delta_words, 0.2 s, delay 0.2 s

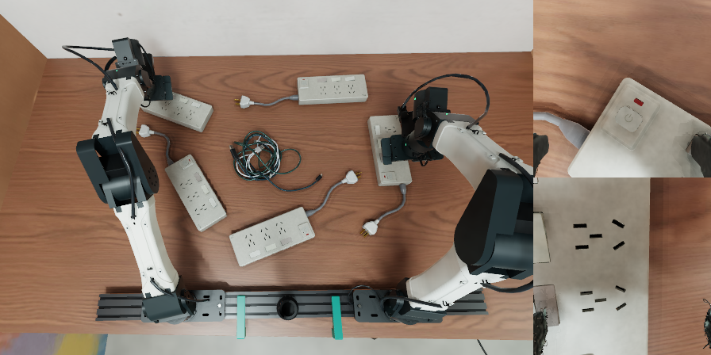R 354 728 310, 17 96 22, 98 -18 3, 91. L -376 729 524, -24 84 48, 97 18 17, 92. Camera 788, -3 95 32, 100 3 0

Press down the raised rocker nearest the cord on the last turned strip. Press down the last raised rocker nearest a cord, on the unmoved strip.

R down 14 near 4 tipnear 2 tipleft 1 open 1 L right 1 down 10 near 1 tipnear 1
